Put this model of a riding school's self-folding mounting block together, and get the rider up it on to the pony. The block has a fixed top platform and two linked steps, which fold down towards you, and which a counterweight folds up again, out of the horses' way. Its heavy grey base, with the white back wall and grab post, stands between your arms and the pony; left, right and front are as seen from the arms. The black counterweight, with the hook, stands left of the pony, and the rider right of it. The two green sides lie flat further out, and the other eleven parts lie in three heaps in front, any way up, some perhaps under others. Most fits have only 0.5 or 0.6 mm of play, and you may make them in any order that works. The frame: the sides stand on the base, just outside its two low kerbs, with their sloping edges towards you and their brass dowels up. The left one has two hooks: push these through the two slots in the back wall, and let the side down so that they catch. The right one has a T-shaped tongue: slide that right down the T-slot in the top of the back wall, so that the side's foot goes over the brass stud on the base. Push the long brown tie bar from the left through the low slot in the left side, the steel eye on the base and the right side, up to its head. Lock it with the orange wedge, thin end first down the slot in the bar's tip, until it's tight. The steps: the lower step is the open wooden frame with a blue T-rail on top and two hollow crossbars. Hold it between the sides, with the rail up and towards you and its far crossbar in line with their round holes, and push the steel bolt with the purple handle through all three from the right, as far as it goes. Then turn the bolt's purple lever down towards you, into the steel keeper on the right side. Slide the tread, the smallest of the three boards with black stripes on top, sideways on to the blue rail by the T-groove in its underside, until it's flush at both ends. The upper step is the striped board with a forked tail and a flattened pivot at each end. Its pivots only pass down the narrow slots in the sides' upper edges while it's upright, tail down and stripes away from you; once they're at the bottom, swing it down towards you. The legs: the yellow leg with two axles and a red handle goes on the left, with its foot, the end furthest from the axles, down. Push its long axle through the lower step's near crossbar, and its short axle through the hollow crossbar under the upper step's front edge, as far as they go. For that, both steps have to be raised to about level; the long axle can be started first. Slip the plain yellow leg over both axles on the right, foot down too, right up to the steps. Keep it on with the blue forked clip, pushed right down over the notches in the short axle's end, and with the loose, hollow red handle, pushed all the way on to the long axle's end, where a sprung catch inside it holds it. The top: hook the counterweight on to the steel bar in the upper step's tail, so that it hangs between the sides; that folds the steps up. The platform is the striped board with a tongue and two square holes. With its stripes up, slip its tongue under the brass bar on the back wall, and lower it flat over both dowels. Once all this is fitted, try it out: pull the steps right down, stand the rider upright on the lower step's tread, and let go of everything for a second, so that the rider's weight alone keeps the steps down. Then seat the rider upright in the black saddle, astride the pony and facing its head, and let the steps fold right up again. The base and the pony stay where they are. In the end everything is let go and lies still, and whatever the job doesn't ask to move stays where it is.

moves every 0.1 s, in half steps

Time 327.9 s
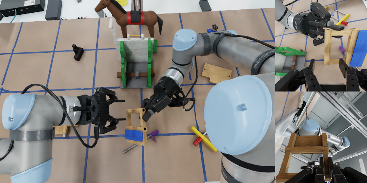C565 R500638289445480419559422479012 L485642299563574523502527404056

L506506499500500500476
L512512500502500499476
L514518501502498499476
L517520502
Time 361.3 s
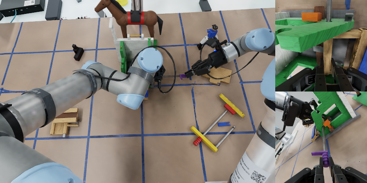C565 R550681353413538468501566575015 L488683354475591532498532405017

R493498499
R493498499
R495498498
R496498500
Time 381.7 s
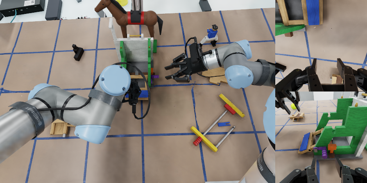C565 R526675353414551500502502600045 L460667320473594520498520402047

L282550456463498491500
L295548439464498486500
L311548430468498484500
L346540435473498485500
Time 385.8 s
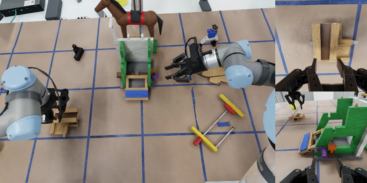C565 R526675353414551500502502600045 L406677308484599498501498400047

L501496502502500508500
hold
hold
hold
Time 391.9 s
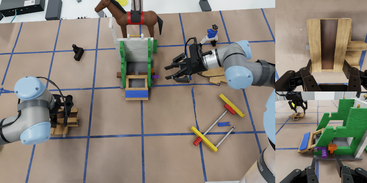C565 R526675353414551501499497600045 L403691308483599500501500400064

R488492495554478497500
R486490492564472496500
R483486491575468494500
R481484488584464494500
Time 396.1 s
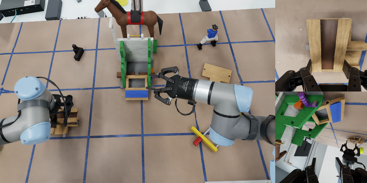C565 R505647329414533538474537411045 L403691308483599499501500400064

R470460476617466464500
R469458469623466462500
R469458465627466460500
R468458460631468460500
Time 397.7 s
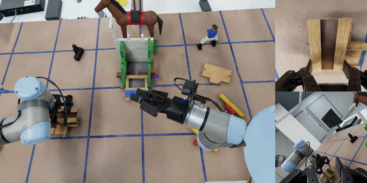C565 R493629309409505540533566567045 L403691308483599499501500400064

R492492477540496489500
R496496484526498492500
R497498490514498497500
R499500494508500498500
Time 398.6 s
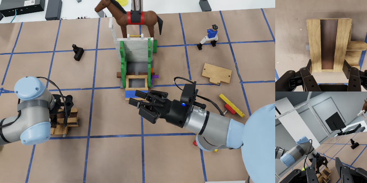C565 R492628306408503540535554576045 L403690308483599499501499400064

L500470500
L499462503
L499458503
L499454503
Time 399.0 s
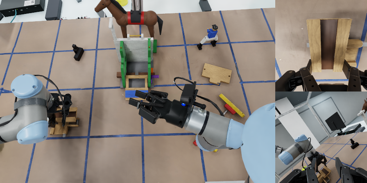C565 R492629306408503540535554576045 L404686308483599499501499400064

L499456503
L499458503
L499458503
L499468503
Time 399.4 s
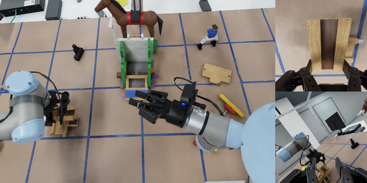C565 R492629306408503540535554576045 L403682308483599499501499400064

L498478501
L500486500
L500492500
L498496501
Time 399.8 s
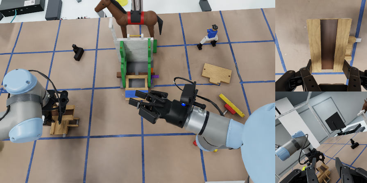C565 R492629306408503540535554576045 L404680308483599499501499400064

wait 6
L505498504499500498490
L517496509495502496490
L536494514490506490490
L562490520483510482490
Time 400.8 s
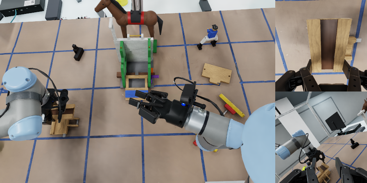C565 R492629306408503540535554576045 L405679309484599498500498400064

L585484525477514476490
L612474527471516468490
L632464526464518465490
L652450522460520461490
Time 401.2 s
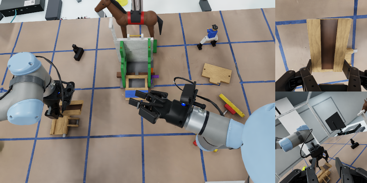C565 R492629306408503540535554576045 L417676313495599488492488401064

L666436514455520457490
L678420505450518457490
L683406495448518456490
L686394487447516459490
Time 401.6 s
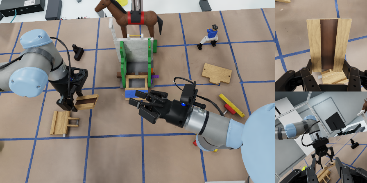C565 R492629306408503540535554576045 L437667314511594469481471406064

L682384477448512461490
L674380471448510465490
L662380466452508468490
L646384466455506473490
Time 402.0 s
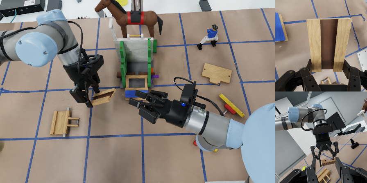C565 R492629306408503540535554576045 L458653312523583449471456415064

L626396468459504477490
L603412471467502482490
L577436477475502489490
L548458484484502493490
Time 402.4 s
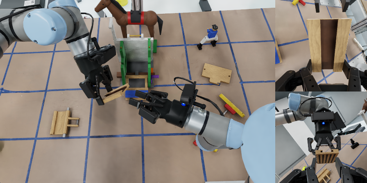C565 R492629306408503540535554576045 L471642308528573438466447422064

L529476490491500496490
L515488494
L509496495
L505498497
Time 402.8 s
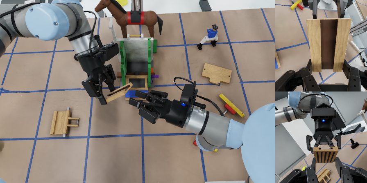C565 R492629306408503540535554576045 L473640308529571436465445424064

L503500498
hold
hold
R491500505500500500534
R484502509500498500534
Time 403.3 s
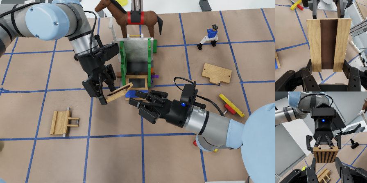C565 R492628306408503540535554576045 L473640308529571436465445424064

R477502513500498500534
R473504513498498501533
R475504512498500501518
R476504511
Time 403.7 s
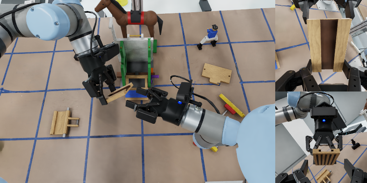C565 R489629308408503539535554577078 L474640308529570435465445424064

R478502510
R480502509
R480502509
R482502508
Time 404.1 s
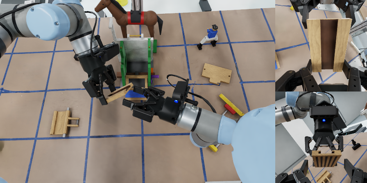C565 R487629309408503540535554576078 L474640308529570435465445424064

R483502507
R485504506
R487504505
R488504507
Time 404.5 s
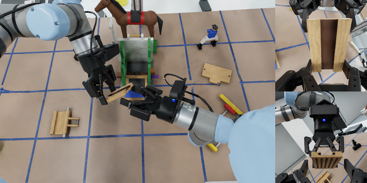C565 R485629310408503540535554576078 L474640308529570435465445424064

R490502506
R490502506
R491502505
R490502503
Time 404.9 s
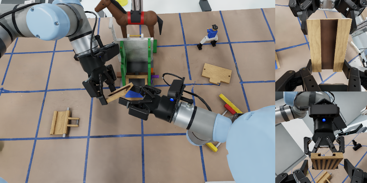C565 R484629310408503540535554576078 L474640308529571435465445424064

R490502503
R490502503
R490502503
R490504503
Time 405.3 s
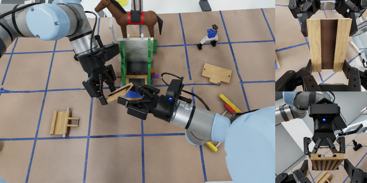C565 R483629311408503540535554576078 L474640308529571435465445424064

R491504505
R491504505
R493502504
R493502504
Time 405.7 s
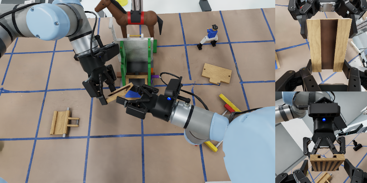C565 R482629311408503540535554576078 L473640308529571435465445424064

R494502501
R496502500
hold
hold
hold
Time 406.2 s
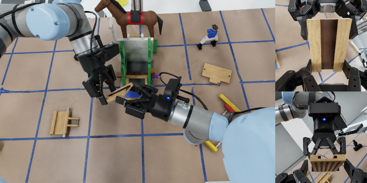C565 R482629311408503540535554576078 L473640308529571436465445424064

R498502501500498500460
R498502501500498500460
R500502500500498500460
hold
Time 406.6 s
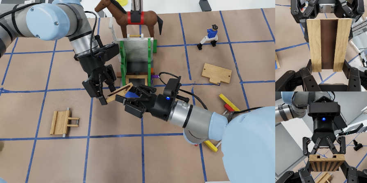C565 R482629311408503539534555576064 L473640307529571435465445424064

R500500500500500500460
R500500500500500500460
R500500500500500500460
hold
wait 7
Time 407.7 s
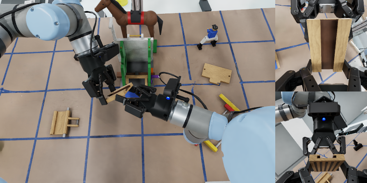C565 R482629311408503539534555576064 L473640308529571435465445424064

L500500500500500500524
L500500500500500500524
L500500500500500500524
L500500500500500500524
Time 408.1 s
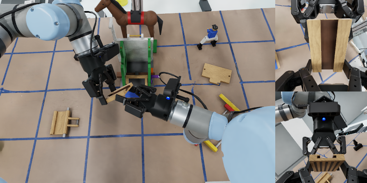C565 R482629311408503539534555576064 L474640308530571436465445424075

L499500498500502500521
L499500498500502500505
hold
hold
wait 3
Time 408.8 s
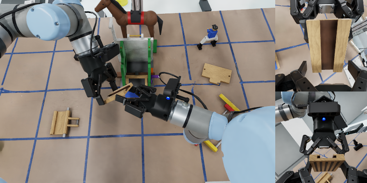C565 R482629311408503539534555576064 L473640307529571435465445424087

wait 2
L496492509
L493484516
L492482518
L489476525
L488472527
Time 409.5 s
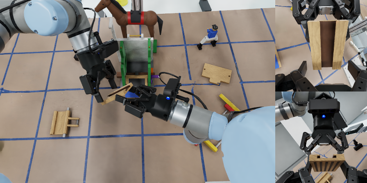C565 R482629311408503539534555576064 L473638309529571435464445424087

L487470530
L488472527
L487472526
L487474526
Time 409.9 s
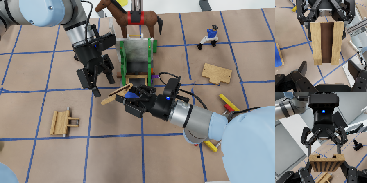C565 R482629311408503539534555576064 L471634313529571435464445424087

L490480519
L493486513
L495492507
L498496504
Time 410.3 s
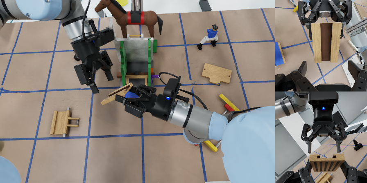C565 R482629311408503539534555576064 L470632315529571435464445424087

hold
hold
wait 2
R502502503497500499490
R505506513491502500490
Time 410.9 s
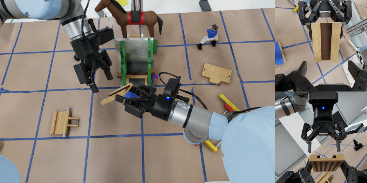C565 R482629312408503539534555576064 L470632315529571435465445424087

R511514528481506499490
R518524545469508502490
R528536562455514502490
R536548576444516502490
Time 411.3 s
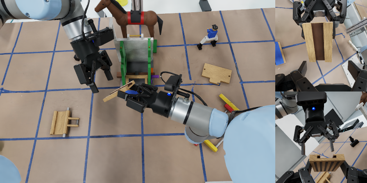C565 R483632316409507542536563568064 L470632315529571435465445424087

R546562589430520503490
R554574596421524503490
R565586599412528504490
R573596597403532504490
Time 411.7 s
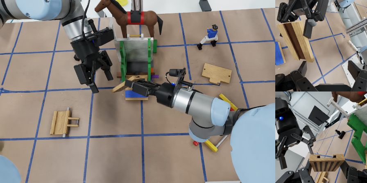C565 R489641327413520545541581541064 L470632315529571435465445424087

R582606592399536504490
R587614582396538506490
R592620570392540508490
R596622556392542508490
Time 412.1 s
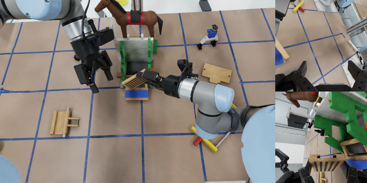C565 R500654338420538546542591497064 L470632315529570435465445424087

R598620539392542508490
R596616524394542507490
R593610507398542507490
R587600495403540507490
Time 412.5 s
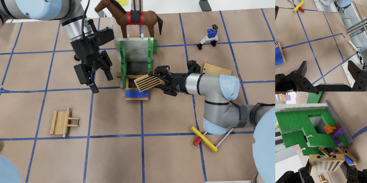C565 R511669341426555538535580451064 L470632315529571435465445424087

R581590484409538506490
R572580478418536505490
R563566474427532505490
R553554472437528503490
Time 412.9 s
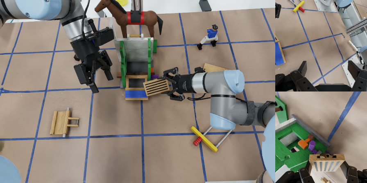C565 R520679339429565527523558422064 L470632315529571435465445424087

R542540476451522502490
R530528481464516502490
R520516486478510501490
R512508493487506501490
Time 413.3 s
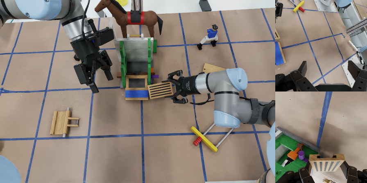C565 R524683336431569521517544412064 L470632315529571435465445424087

R505502497494504501490
hold
hold
hold
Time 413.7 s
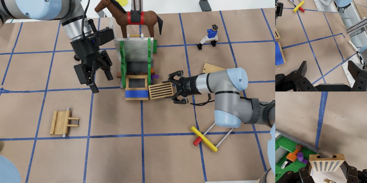C565 R524684336431569521515542411064 L470632315529571435465445424087

hold
L504520507502492496500
L510558522509478488500
L516594532516462479500
L515602535518460476500
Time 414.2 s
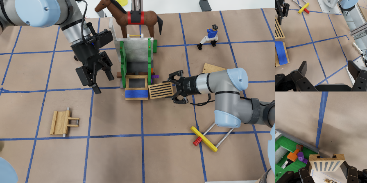C565 R524683336430569521515542411064 L471638317536571440468449420087

L513580527514468480500
L507552517511478487500
L505528509505488493500
L502514503502494496500
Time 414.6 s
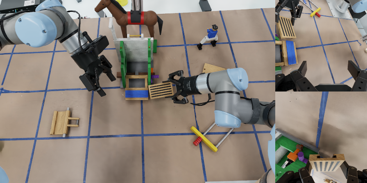C565 R524683336430569521515543411064 L472645320547571448474455414087

L501506502
hold
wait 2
L501508502499498498500
L504528511502492496500
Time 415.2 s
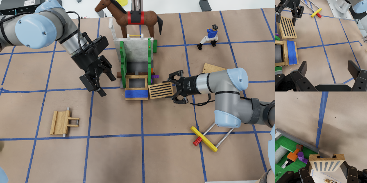C565 R524683336430569521515542411064 L472646320548571449474456414087

L509556525506484490500
L515588540512474484500
L519614549515466478500
L522628554519460473500
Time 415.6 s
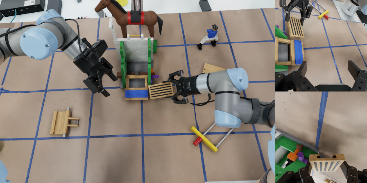C565 R524683336431569521515542411064 L474655324557570457480461410087

L521632553522458469500
L518626545522456467500
L515612535522458467500
L513592523522462469500
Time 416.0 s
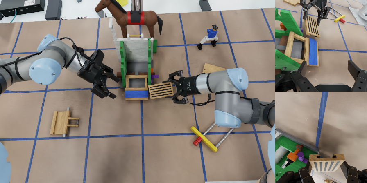C565 R524683336431569521515542411064 L476670330572565475492472404087

L510570513519468473500
L507548505514478480500
L503530501510486485500
L502518499505492493500
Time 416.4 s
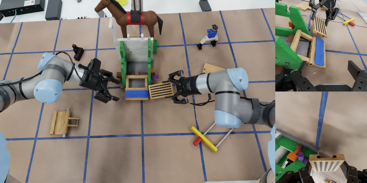C565 R524683336431569521515542411064 L477677331580559487500479402087

L502510499502496495500
L502506499
hold
hold
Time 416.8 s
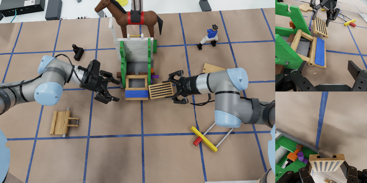C565 R524683336431569521515542411064 L477677331581558489501479402087

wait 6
R498502501
R498504501
R497504502
R494506501
R494506501
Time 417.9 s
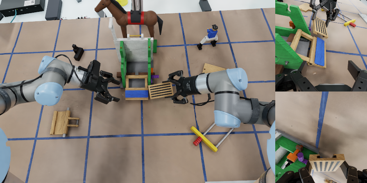C565 R524684336430569521515542411064 L478678331581558488501479402087

R494506501
R494504501
R495504503
R495504503
